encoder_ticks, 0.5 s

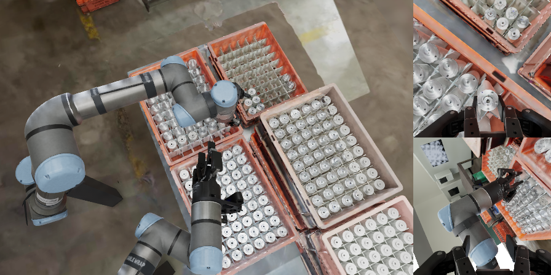R joints -67 -78 -120 0 116 107, 509 -103 461, 61 74 -28, -50 8 -86, 62. L joints -106 -121 -65 -80 94 -41, 670 -3 213, 9 5 -100, 43 -90 -1, 35. Camera 370 -273 1265, 19 24 -95, 78 -63 0
1290,1156,681,2051,3370,3270,62,842,671,1309,1137,3117,1577,35

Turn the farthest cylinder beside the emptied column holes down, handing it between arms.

1290,1156,681,2051,3370,3270,62,879,692,1448,970,3028,1609,0
